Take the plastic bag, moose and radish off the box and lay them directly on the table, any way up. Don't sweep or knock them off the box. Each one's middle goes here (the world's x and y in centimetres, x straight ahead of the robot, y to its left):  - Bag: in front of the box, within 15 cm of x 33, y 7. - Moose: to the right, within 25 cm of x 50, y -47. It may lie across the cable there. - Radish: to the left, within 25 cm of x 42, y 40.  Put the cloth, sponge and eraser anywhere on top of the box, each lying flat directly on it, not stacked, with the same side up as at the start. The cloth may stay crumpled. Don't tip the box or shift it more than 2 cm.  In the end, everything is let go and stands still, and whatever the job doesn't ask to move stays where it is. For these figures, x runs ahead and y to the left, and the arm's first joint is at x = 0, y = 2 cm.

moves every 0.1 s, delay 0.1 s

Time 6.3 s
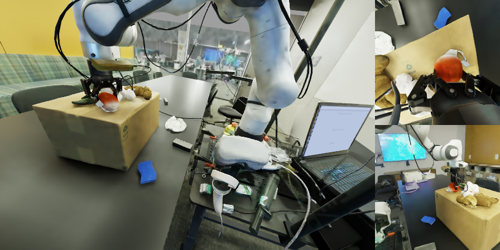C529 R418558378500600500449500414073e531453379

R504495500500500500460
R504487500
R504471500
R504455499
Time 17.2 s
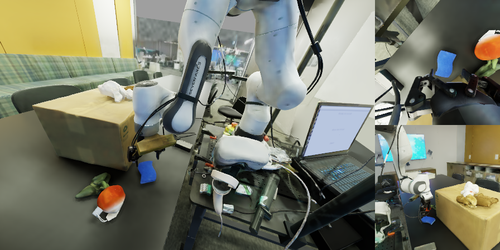C529 R470610347500600500418500443089e532452364

hold
R498515501
R497528503
R497540502
R497549501
R495546499
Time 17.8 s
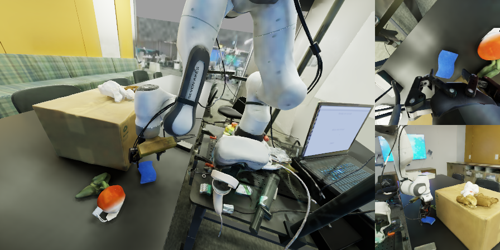C529 R470614348499600500417499444089e529454364

R493539498
R491528498
R491519498
R491513498
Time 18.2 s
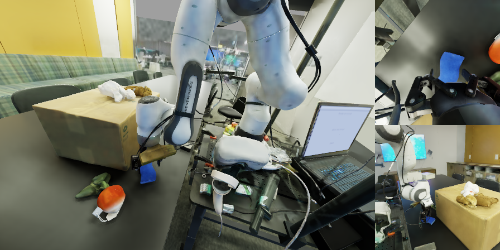C529 R471623348500600500417500444089e524460362

R492510498
R493509498
R494509498
R495509498
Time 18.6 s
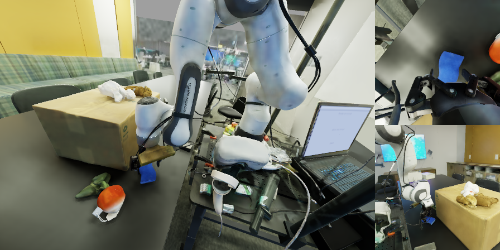C529 R470624348499600500417500444089e523462362

R496509499
R497508499500499499460
R498505500500499499460
R499502500500499500460
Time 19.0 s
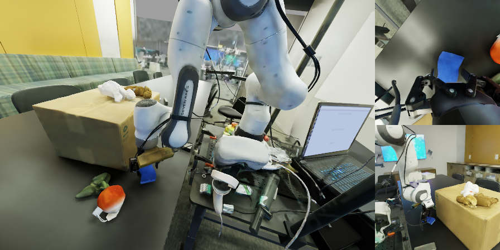C529 R469626347500600500418500443080e521463362

R500499501500500500460
R501498501500500500460
R501497501500501500460
R501490501500501500460
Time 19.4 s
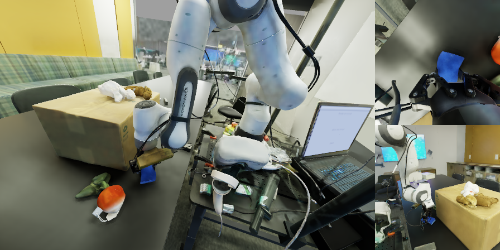C529 R468627347500600500418500442062e520464362

R501483501500501500460
R502466501500500500490
R503451500500499499490
R508432501500494499490
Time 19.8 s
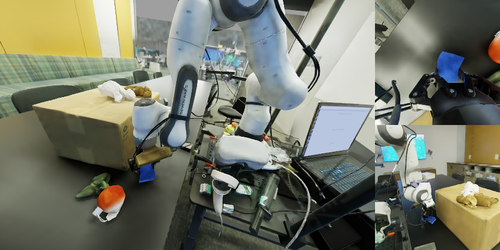C529 R467624348499600500418499443062e522462363

R513419503500489498490
R516434504500490498490
R518455505500493498490
R519477503500496498490
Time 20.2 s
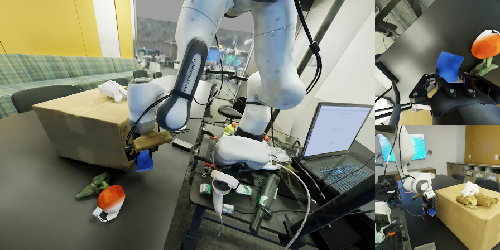C529 R465606348499600500422499437062e532452366

R518492499
R516498498
R513498497
R509497498
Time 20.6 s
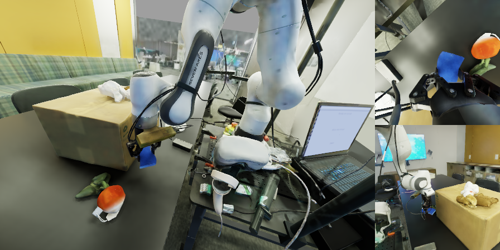C529 R468604348500600501424500435062e536448367

R505495499
R502495500
R500496501
R500498501
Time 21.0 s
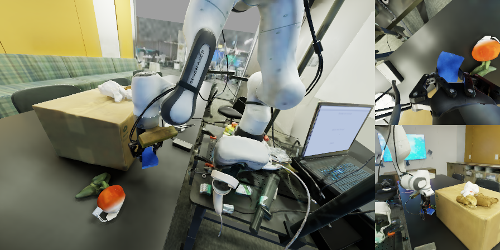C529 R469603348501600500424500435062e537448366

hold
hold
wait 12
R501478501500496500490
R503454503500491500490
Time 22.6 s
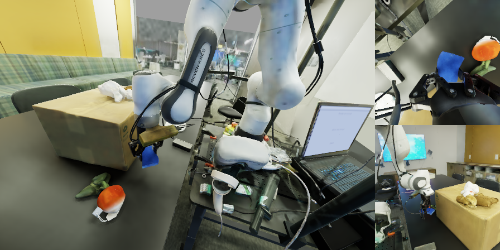C529 R470602348501600500424500434062e539447367

R505432506500486501490
R507415509501484501490
R510409512501483501490
R512409513501483501490
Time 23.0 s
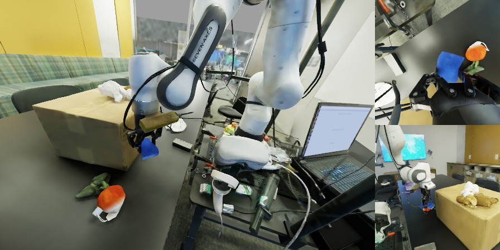C529 R468587348501600499433500426062e549441367

R506413515501483502490
R498418516501483502490
R481427518501484501490
R466434519501484501490
